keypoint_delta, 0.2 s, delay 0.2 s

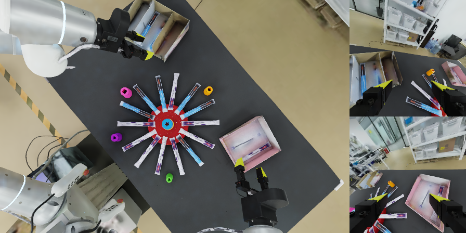R 243 644 -131, 9 64 76, 83 37 -41, 85. L -102 654 271, 73 69 5, 43 -39 -82, 78. Camera 845, 0 100 5, 100 0 0

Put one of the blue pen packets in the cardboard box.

L537523440451554569461512483
